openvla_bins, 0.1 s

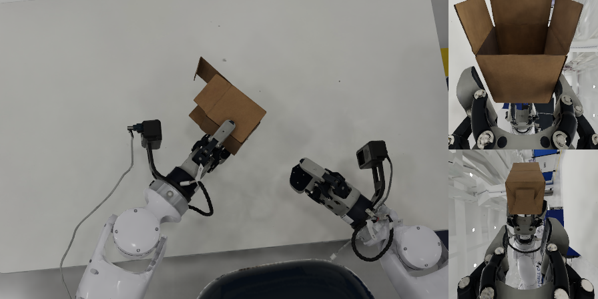R 139 33 1139, -79 -61 5, -16 28 95, 46. L 4 -32 1132, 62 -72 31, 15 -28 -95, 90. Camera 1297, 0 -23 -97

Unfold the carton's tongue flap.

124 124 127 128 128 128 100 128 128 128 128 128 128 109
